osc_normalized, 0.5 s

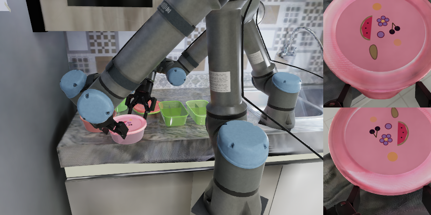R 501 139 55, -12 55 -83, 98 21 0, 75. L 465 297 54, 12 -53 -84, -98 -22 0, 75. Camera -108 779 492, 54 -74 -41, -80 -59 0

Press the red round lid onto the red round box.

[0.010, -0.078, 0.173, 0.002, 0.007, 0.010, -0.70, -0.006, 0.035, 0.185, 0.002, 0.003, -0.001, -0.73]
